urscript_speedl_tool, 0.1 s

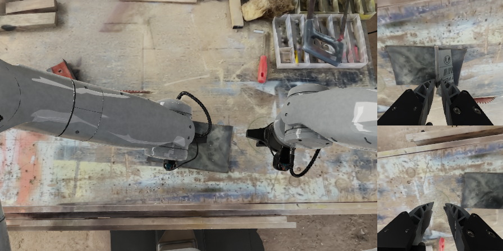R 218 743 145, 0 100 -1, -99 0 14, 28. L -18 770 166, 3 99 16, -99 1 14, 9. Camera 839, 1 97 25, 100 -2 0

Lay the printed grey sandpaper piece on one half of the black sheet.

speedl(in_tool([0.000, 0.000, 0.000, 0.00, 0.00, 0.00]), a=5) # right
rq_move(163) # right
speedl(in_tool([0.002, -0.026, 0.040, -0.03, -0.03, 0.01]), a=5) # left
rq_move(255) # left
